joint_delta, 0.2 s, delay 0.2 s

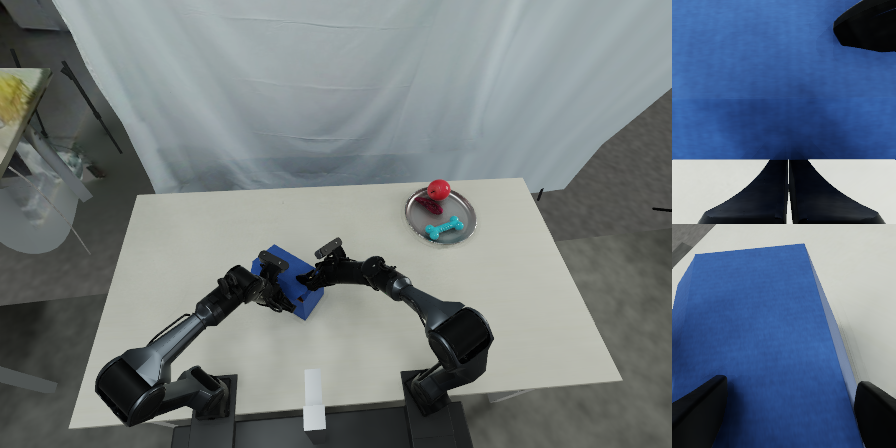R joints 6 91 -49 77 28 -65, 283 24 170, 30 73 -61, 66 -62 -42, 73. L joints -42 73 -53 1 57 -5, 218 116 166, 27 -17 -95, -54 -84 0, 0. Camera -149 -11 1054, 56 -4 -83, -3 -100 3

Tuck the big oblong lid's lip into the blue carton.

R500500500499500502499 L499529503503454500500
